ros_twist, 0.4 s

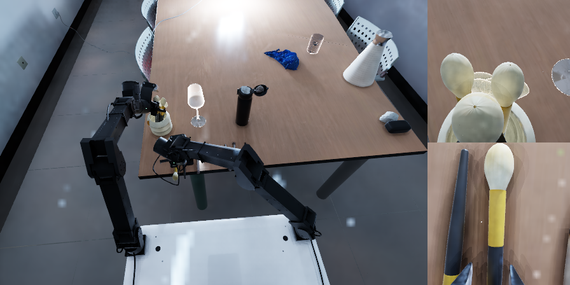R 331 135 25, 43 3 -90, 7 -100 1, 27. L 545 238 147, 63 -30 -71, -42 -91 1, 13. Camera -179 22 881, 57 -3 -82, -8 -100 -2

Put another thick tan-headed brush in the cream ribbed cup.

right_twist: {linear: {x: 0.002, y: 0.004, z: -0.012}, angular: {x: 0.00, y: 0.00, z: 0.00}}
right_gripper: {position: 0.027}
left_twist: {linear: {x: -0.004, y: 0.001, z: -0.026}, angular: {x: 0.00, y: 0.00, z: 0.00}}
left_gripper: {position: 0.000}
